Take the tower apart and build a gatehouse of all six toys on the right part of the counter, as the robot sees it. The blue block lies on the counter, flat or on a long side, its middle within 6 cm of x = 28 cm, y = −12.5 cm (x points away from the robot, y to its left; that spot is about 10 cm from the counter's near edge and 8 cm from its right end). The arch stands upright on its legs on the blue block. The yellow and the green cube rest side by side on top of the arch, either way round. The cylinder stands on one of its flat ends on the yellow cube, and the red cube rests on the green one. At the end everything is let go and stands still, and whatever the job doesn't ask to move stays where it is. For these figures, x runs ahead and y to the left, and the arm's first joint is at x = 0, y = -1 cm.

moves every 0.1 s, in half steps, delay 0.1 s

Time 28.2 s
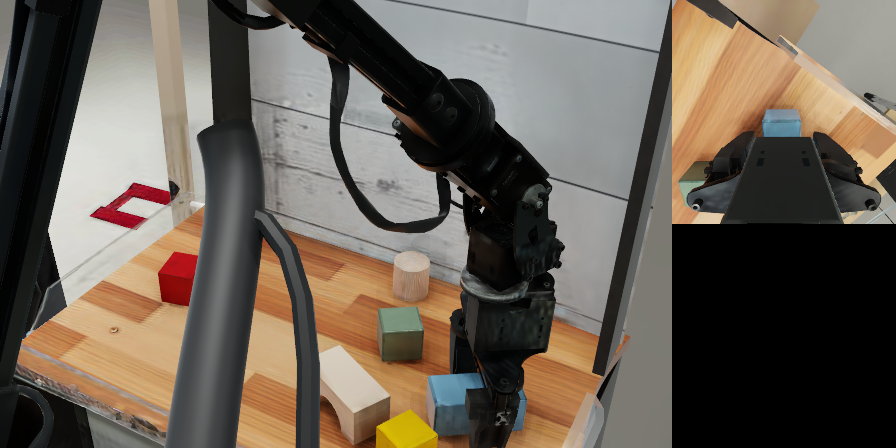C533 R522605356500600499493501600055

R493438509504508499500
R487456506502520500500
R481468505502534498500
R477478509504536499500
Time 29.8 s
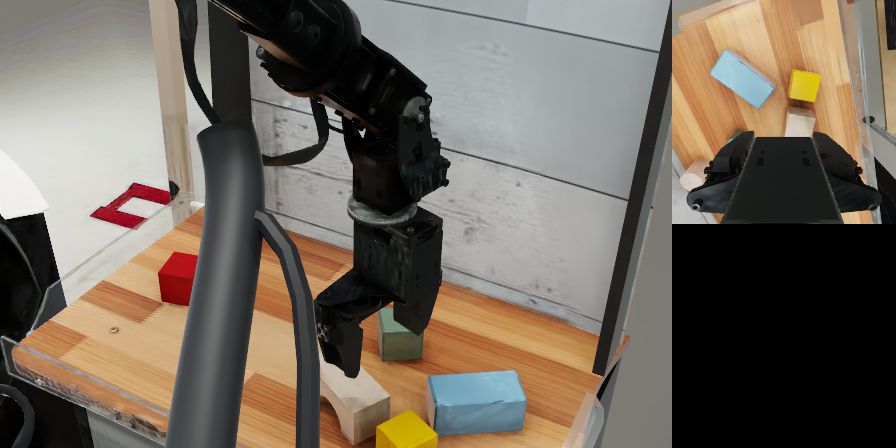C533 R505594358501600499575499566055

R482510499500514502500
R482514499498516502500
R480514497498514502500
R482512497498508502500
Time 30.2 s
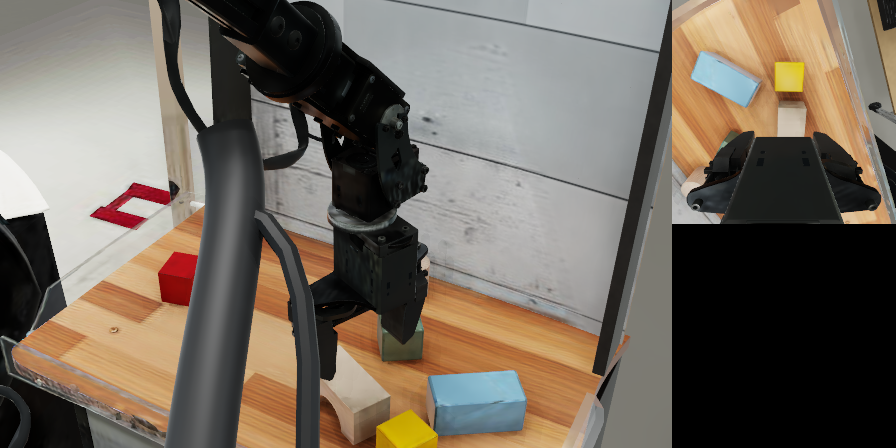C533 R503596359502600500583499556055

R488514496
R490516497
R491518495497502504500
R491516495
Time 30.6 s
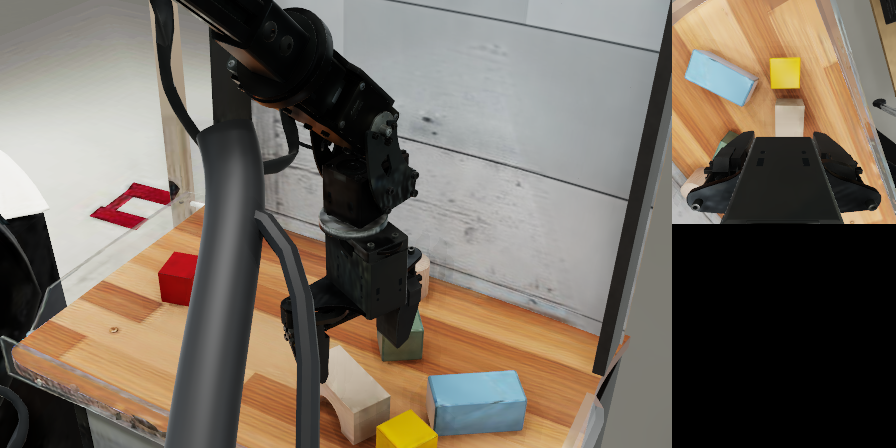C533 R502597359503600501584498554055

R491512495
R492506497
R492506497
R493506495
R492506497
R494504497
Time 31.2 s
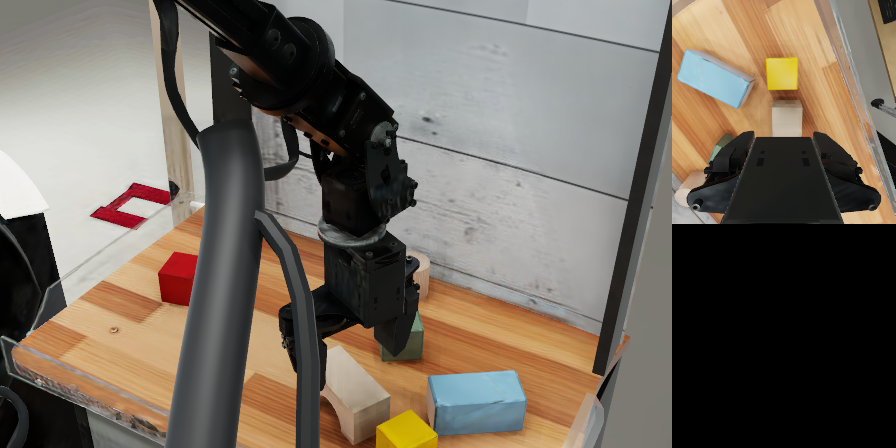C533 R501598358501600500584499554055

hold
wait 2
R498512500500498500500
R500520502
R498516498
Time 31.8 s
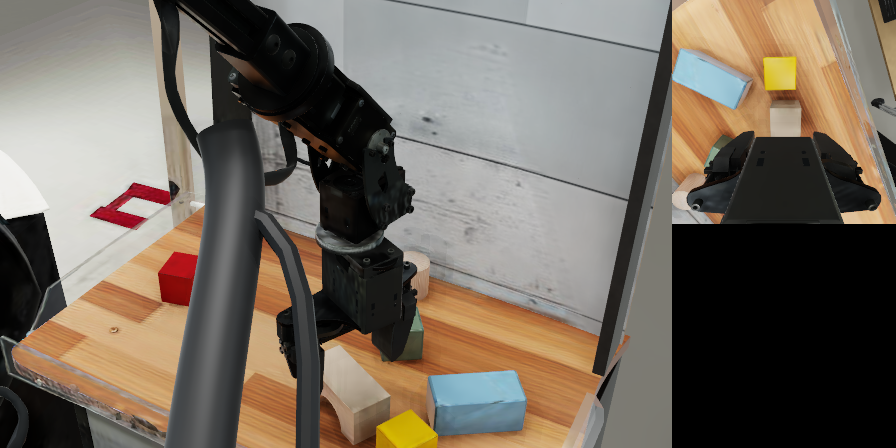C533 R501600359501600500584499554055

R498514498
R500514500
R500516500
R498510498
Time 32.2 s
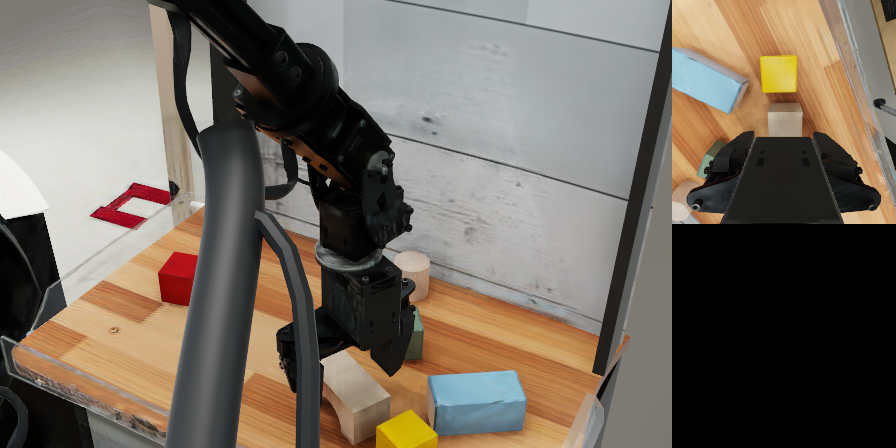C533 R501603359501600500585499553055

R498510498
R498512500
R498514500
R498508500
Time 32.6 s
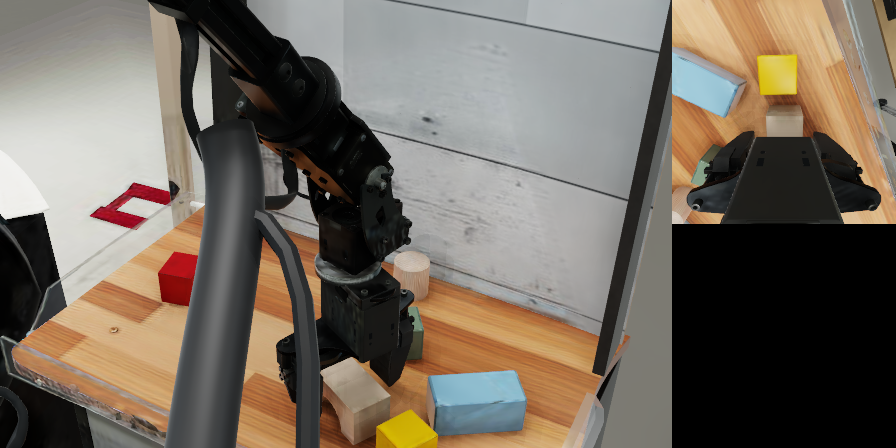C533 R501605359501600500585499553055

hold
hold
hold
R500500500500498500464
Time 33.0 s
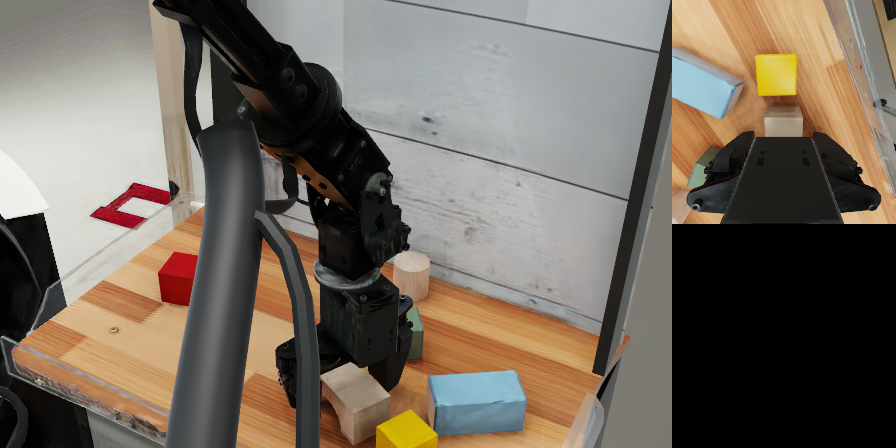C533 R501606358501600500585499553055

R500500498500498500464
R500500500500500500476
R500500500498500500491
R500498500500500500491
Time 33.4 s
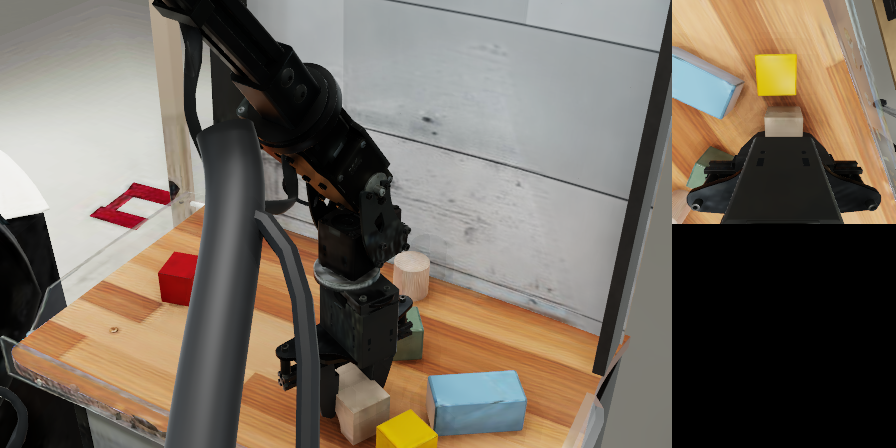C533 R501606358501600499584500554029

R500500500500498500491
R513474506503502496490
R527446512507504491490
R523438509507496491490
R517436508507490493490
R515446506503476494490
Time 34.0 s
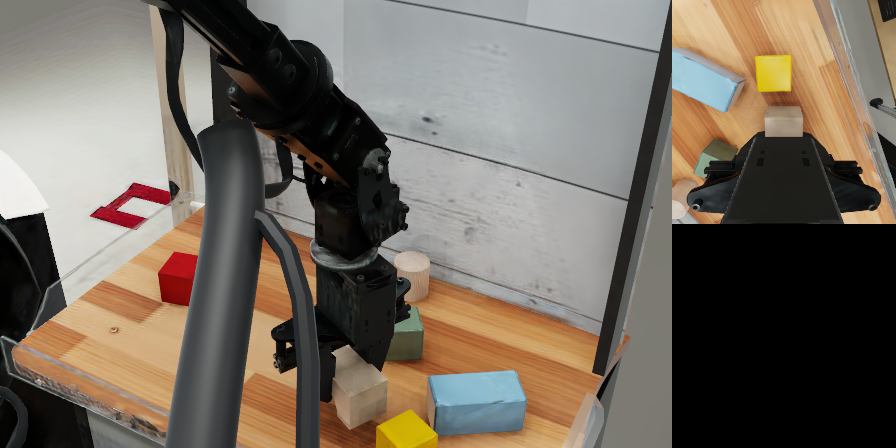C533 R500601358500600499584500555029

R517454506503466496490
R522460503501464496490
R528462502501466496490
R536472501500466498490
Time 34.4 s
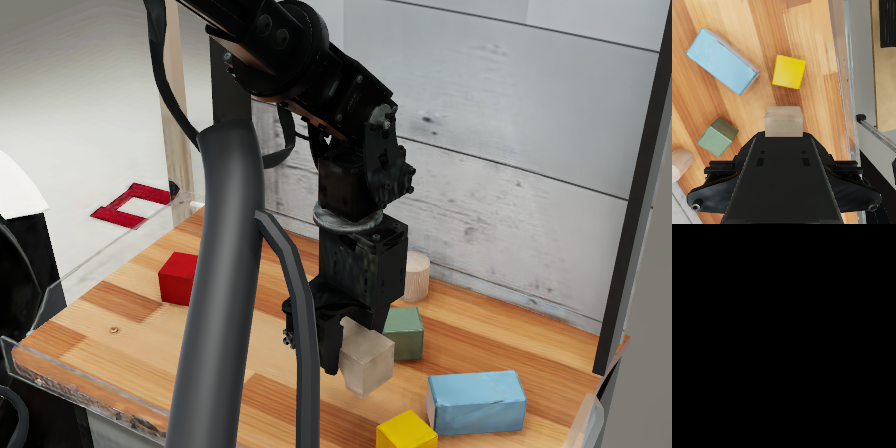C533 R500594358499600499568502573029

R543482498498466500490
R549484499500466498490
R551484499503466496490
R551488497503468496490
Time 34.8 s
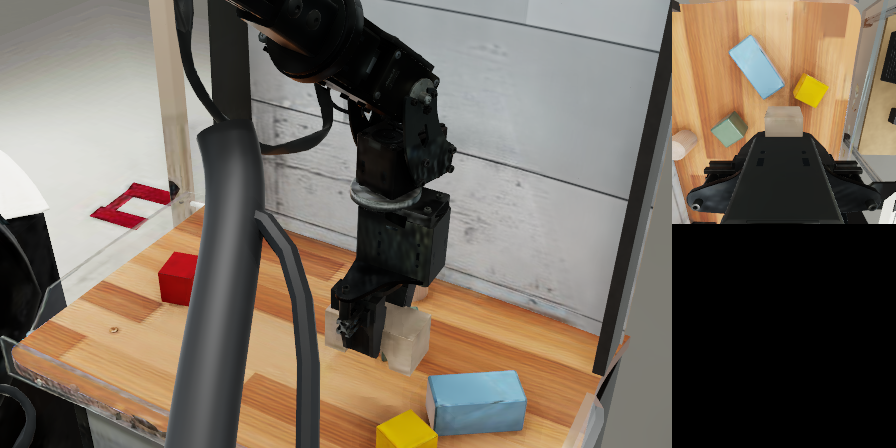C533 R506591358499600500546501589029

R553490497501468496490
R553492497501466496490
R553494497503466496490
R549500495503466496490
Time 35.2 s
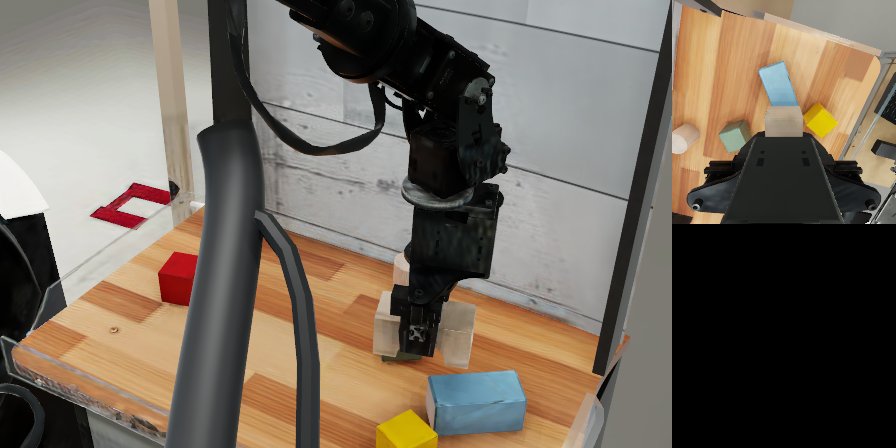C533 R514591358500600501521500598029

R547504495501466496490
R539512497501470496490
R530518500501476496490
R522512499500484498490
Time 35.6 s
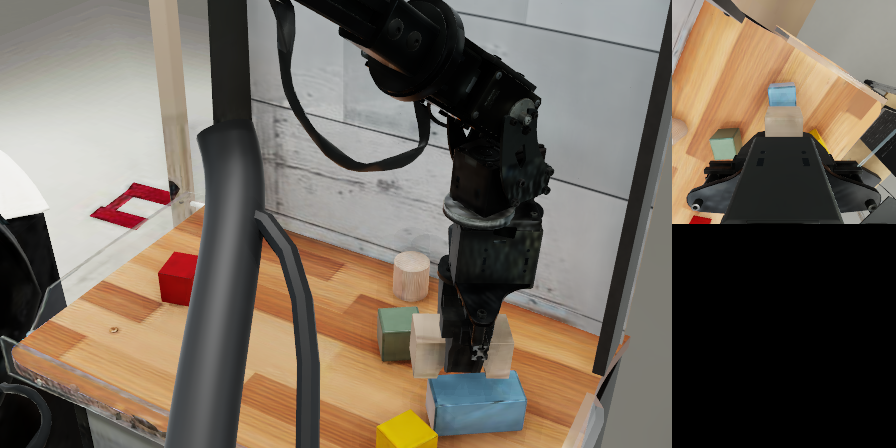C533 R518594356498600500498500600029

R520508501501494496490
R518506501
R516506502
R514504502
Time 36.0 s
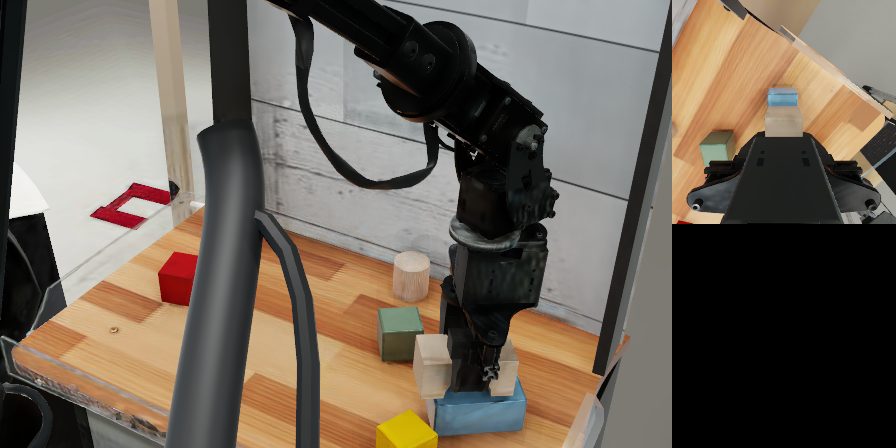C533 R519597356498600499493501600029

R512504500
R508508499
R507510497500500498490
R508504497
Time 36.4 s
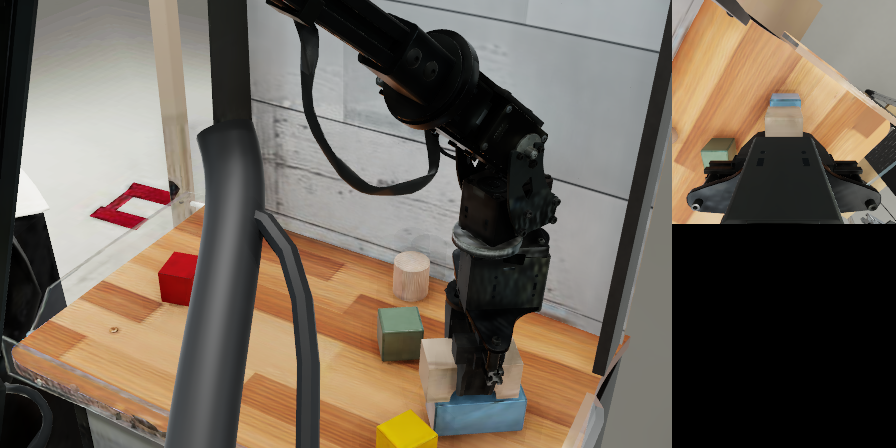C533 R520598357500600500493499600029

R508500497
R508500497
R508500499
R508500499
R506500499
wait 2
R500502498498500500528
R502502498498500500528
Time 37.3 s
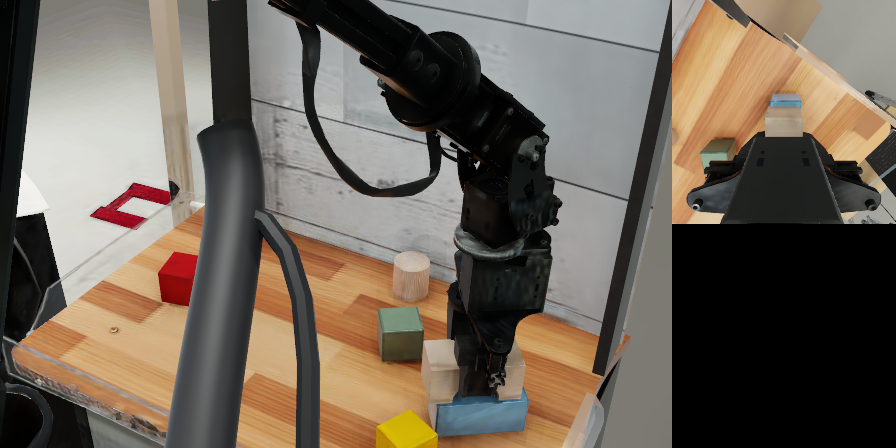C533 R521599357500600500493500600032

R500500500500500500520
R500494502
R500496502
R499496504
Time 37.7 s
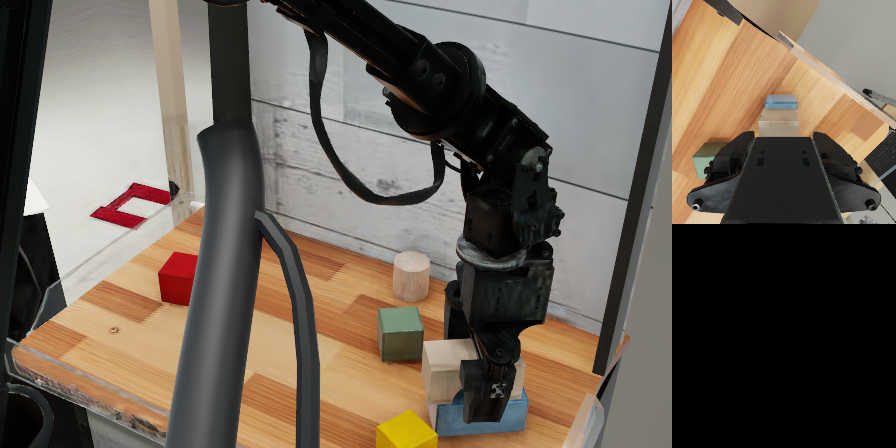C533 R521600356499600499493501600055

hold
R503472507503500496500
R509444509507498493500
R503436507505496495500
R498436502
R487448492503482496500
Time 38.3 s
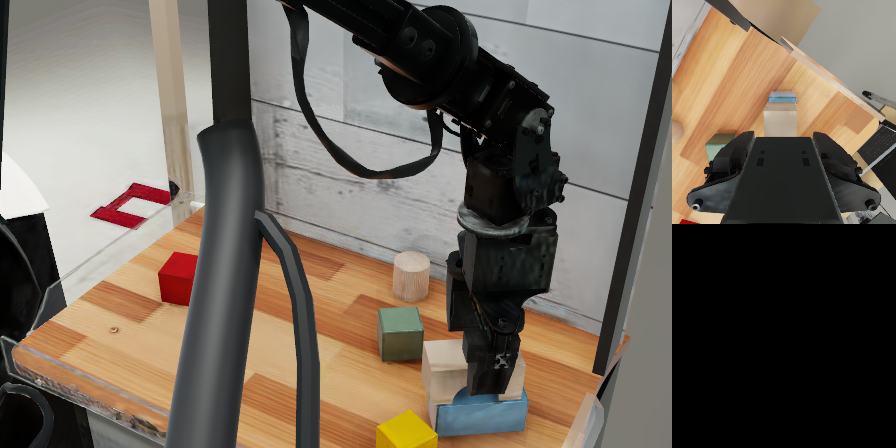C533 R520593356500600501492499600055

R478458483503468496500
R462482468500466500500
R448506456495466503500
R448528456495466505500
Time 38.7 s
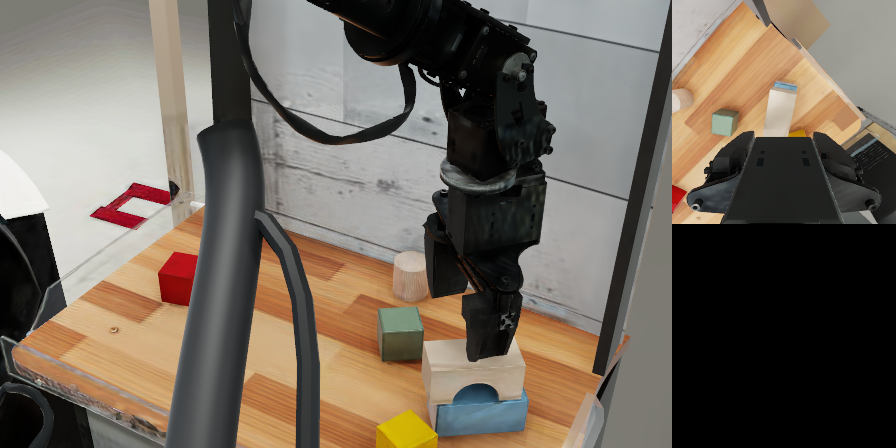C533 R516586353503600503471498596055

R460530466497470504500
R475524476497484504500
R486524488498488502500
R491528493498486502500
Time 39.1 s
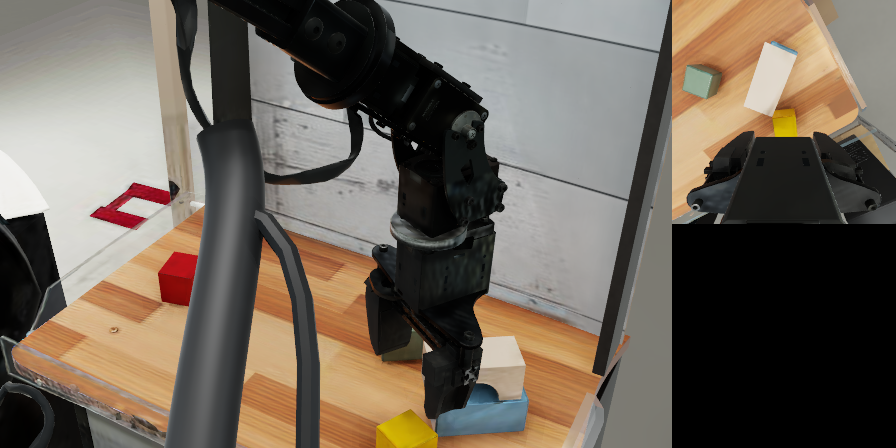C533 R510591348501600501455499589055

R491530491497486504500
R493518493497492504500
R491520493497496504500
R493520495497494504500
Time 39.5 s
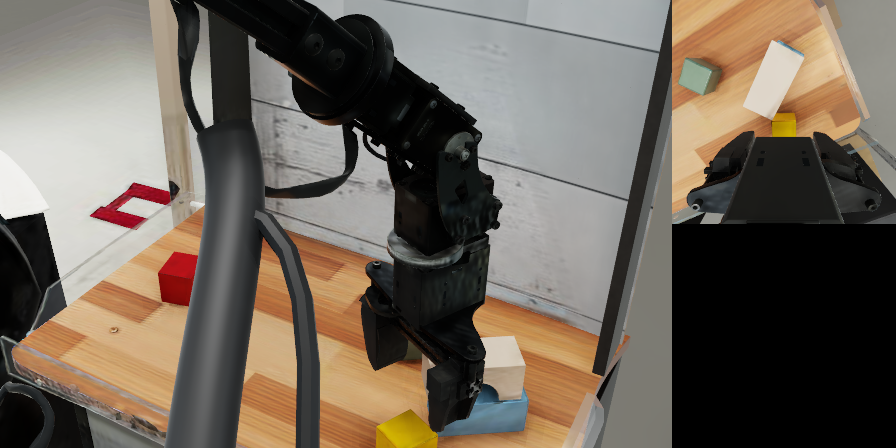C533 R510593348502600502448499585055

R491522495497494504500
R491520493497496504500
R491520493
R493520495
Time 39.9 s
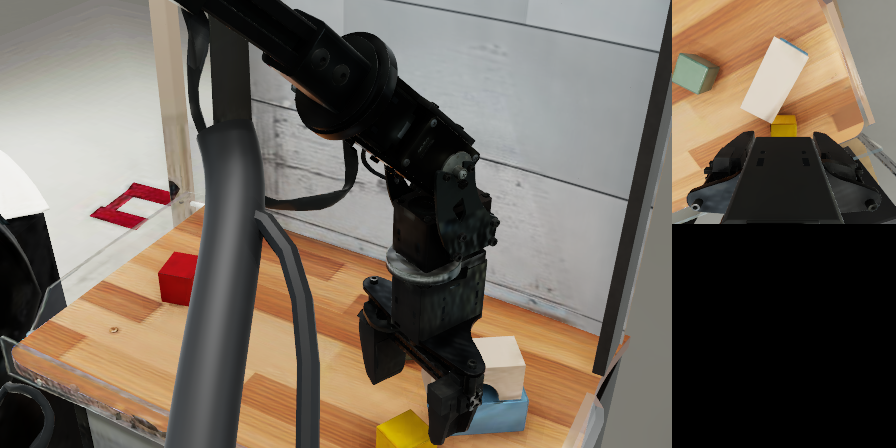C533 R510596348502600502445500584055

R493518495
R493512495
R491508495
R493506495
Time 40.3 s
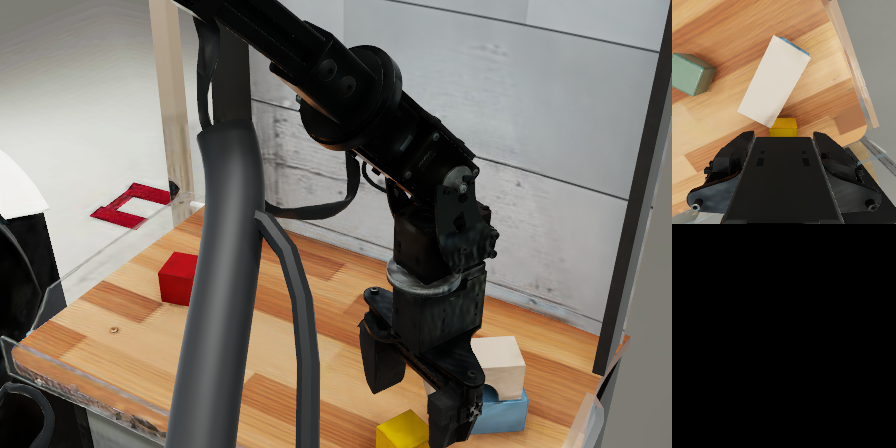C533 R510598348502600502445500584055

R493506495
R494504497
R496502497
hold
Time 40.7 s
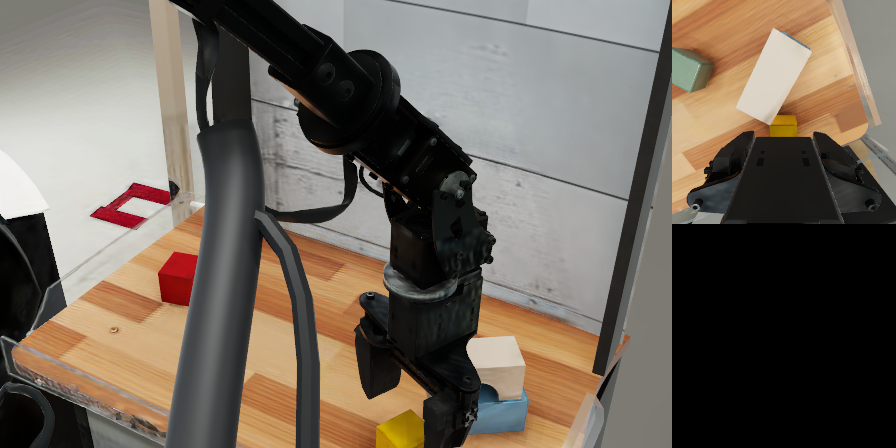C533 R509598347501600501445500584055

hold
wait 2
R500510502
R498520502
R496516499
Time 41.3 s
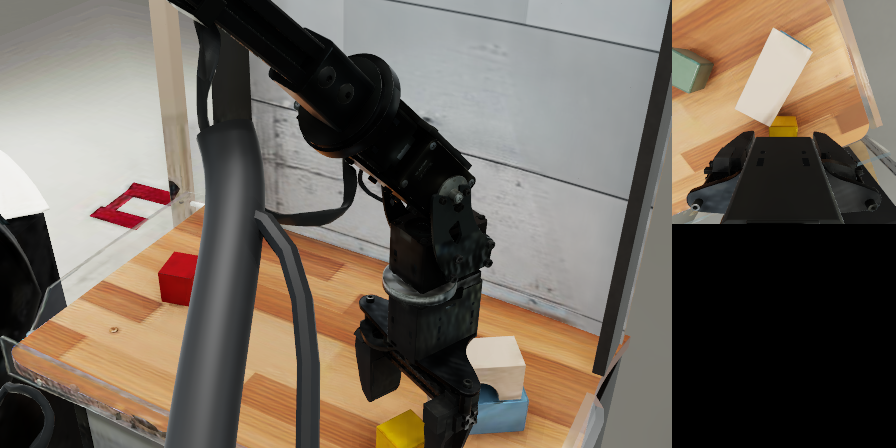C533 R510600347501600501445500584055

R496514499
R500514502
R498516502
R496512501
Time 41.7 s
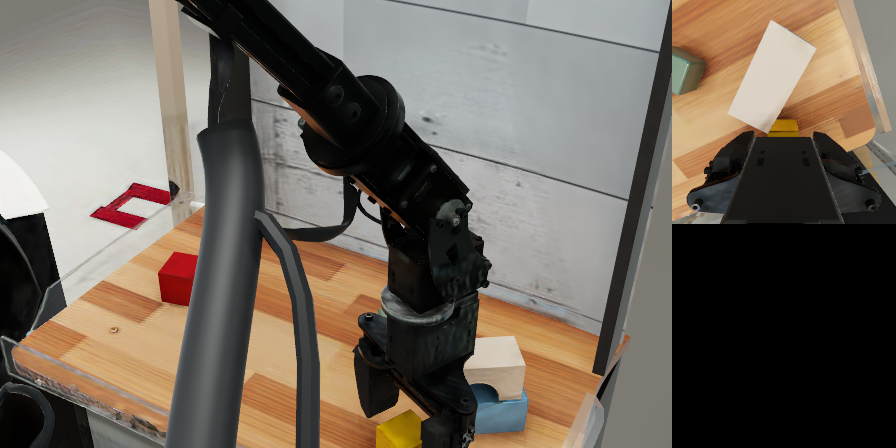C533 R509603347501600501445500584055

R496512499
R498514500
R498512502
R498506502
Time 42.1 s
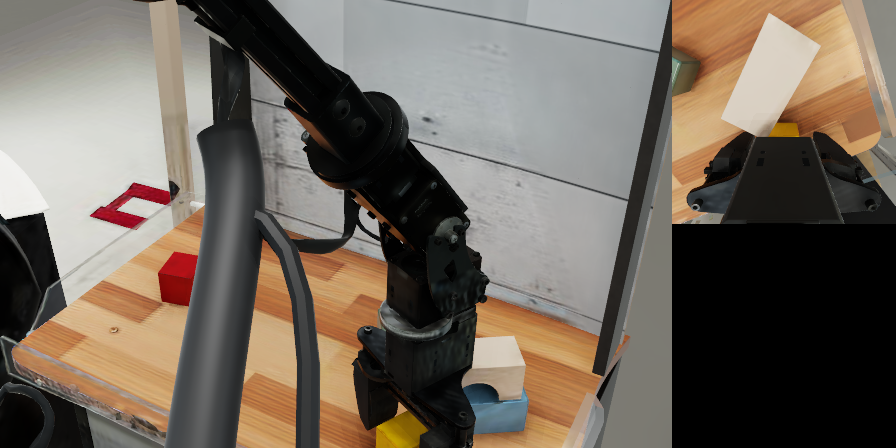C533 R509605347501600501445500583055

hold
hold
hold
R498500502500500502462
R498500502500500502462
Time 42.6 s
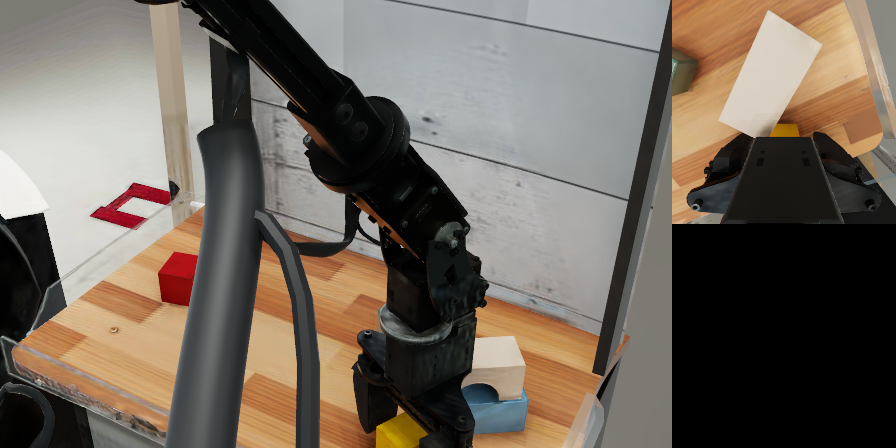C533 R509606347501600500445500583049

R500500500500502502475
R500500500500500502491
R500500502500500502491
R500500502500502500491
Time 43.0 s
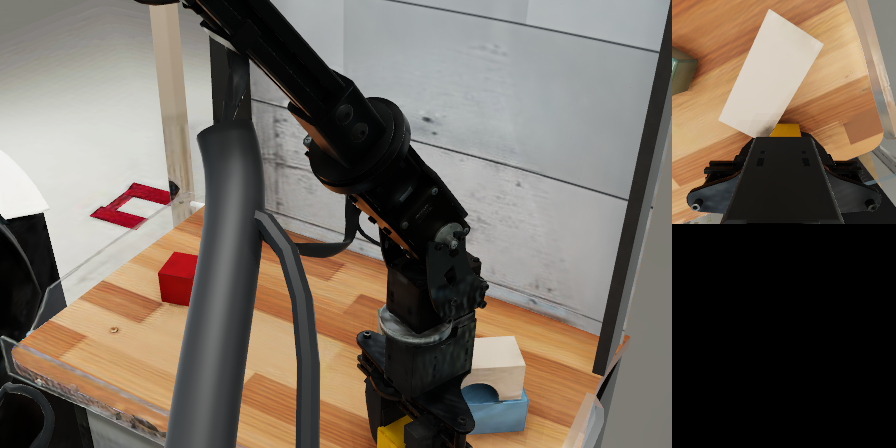C533 R509606347501600500444500583028

R513472508505502495490
R524446516508502489490
R520432513506502489490
R515426508505500491490
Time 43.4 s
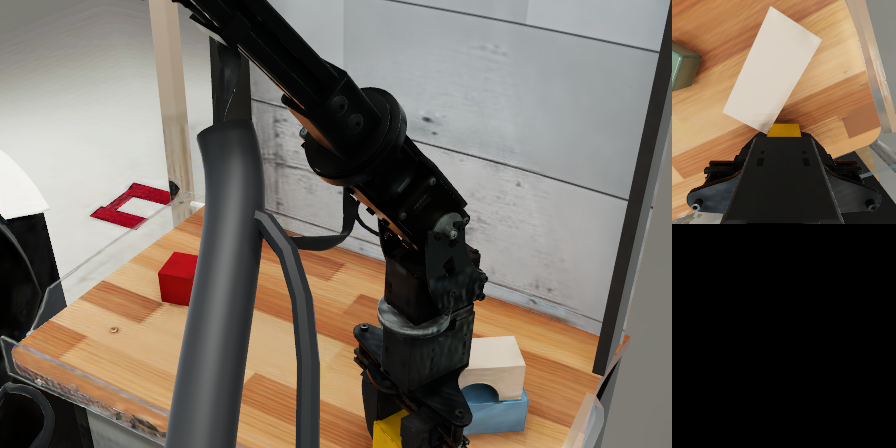C533 R508603346500600500445500583028

R511414508505502495490
R509406505503504496490
R519416511503520494490
R526430516501532494490
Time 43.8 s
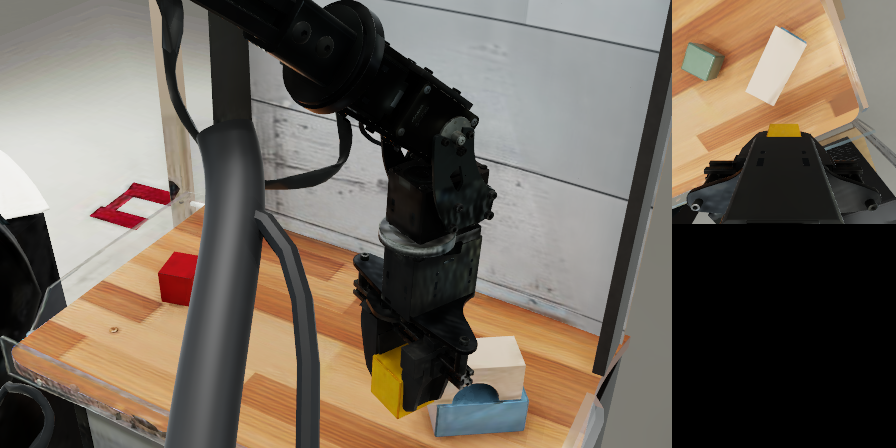C533 R508589347498600500448499586028

R541460526498534498490
R554484534498534500490
R561498537498534498490
R554506534498530498490
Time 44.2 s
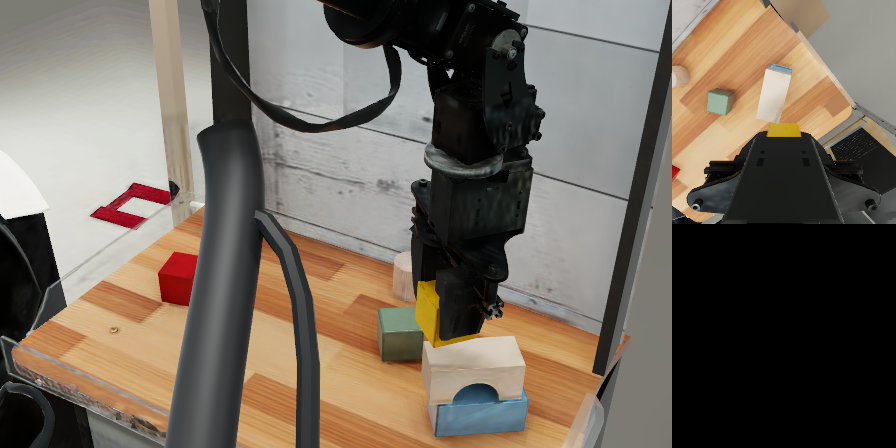C533 R516582352500600501471499596028

R541500524501520496490
R532506517498518498490
R528508516498518498490
R525508512498514498490
